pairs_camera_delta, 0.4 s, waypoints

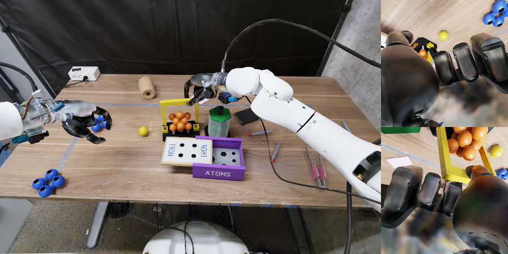R -13 -93 731, -49 61 62, 8 74 -67, 11, tips -18 -149 237, -18 -171 238, -3 -138 146, 20 -138 142, 36 -148 131. L -259 20 602, 35 65 68, 3 -73 68, 37, tips -32 143 230, -31 188 230, -6 148 137, 11 154 131, 27 162 117. Camera 631, -1 -68 -73

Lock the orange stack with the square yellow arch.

R: position x=+0 y=+10 z=+9 rotation rx=-0.5 ry=+0.7 rz=+0.8 grip=-11 thumb thumb_x=+0 thumb_y=+0 thumb_z=+0 index index_x=+0 index_y=+0 index_z=+0 | L: position x=+0 y=+0 z=+0 rotation rx=+0.0 ry=+0.1 rz=+0.0 grip=+3 index index_x=+0 index_y=+0 index_z=+0 middle middle_x=+0 middle_y=+0 middle_z=+0 ring ring_x=+0 ring_y=+0 ring_z=+0
